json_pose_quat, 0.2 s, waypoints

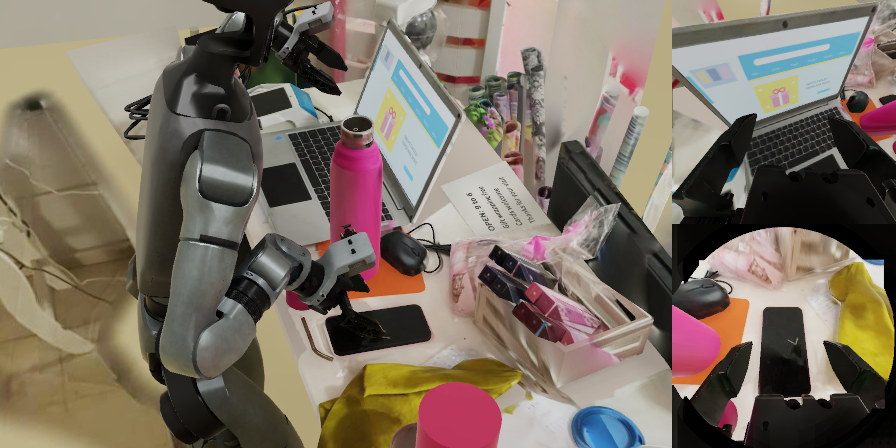R 183 -120 49, 75 0 -66, 1 -100 1, 82. L 218 287 175, 76 -29 -58, -31 -95 7, 82. Camera -25 -949 917, 15 75 -64, 98 -19 0
{"right": {"position": [0.183, -0.120, 0.049], "rotation": [0.005, 0.911, 0.006, 0.411], "gripper": 0.082}, "left": {"position": [0.218, 0.287, 0.175], "rotation": [0.103, 0.881, -0.125, 0.445], "gripper": 0.082}}

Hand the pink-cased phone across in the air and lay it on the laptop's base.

{"right": {"position": [0.185, -0.118, 0.035], "rotation": [0.003, 0.912, 0.006, 0.410]}}
